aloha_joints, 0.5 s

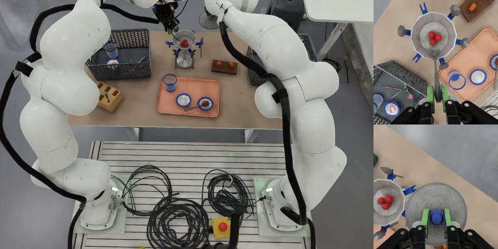R joints 46 30 -32 -76 26 126 -21, 733 -86 251, 36 24 -90, 55 -83 0, 20. L joints -5 17 -26 -81 7 104 14, 604 105 276, 10 -8 -99, -69 -72 -1, 12. Camera -226 25 1047, 45 0 -89, 1 -100 1
[-0.083, 0.303, -0.450, -1.412, 0.127, 1.809, 0.250, 0.15, 0.808, 0.522, -0.551, -1.332, 0.454, 2.191, -0.374, 0.25]

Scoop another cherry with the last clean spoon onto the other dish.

[-0.070, 0.439, -0.462, -1.259, 0.165, 1.722, 0.580, 0.00, 0.808, 0.522, -0.551, -1.332, 0.454, 2.191, -0.374, 0.00]
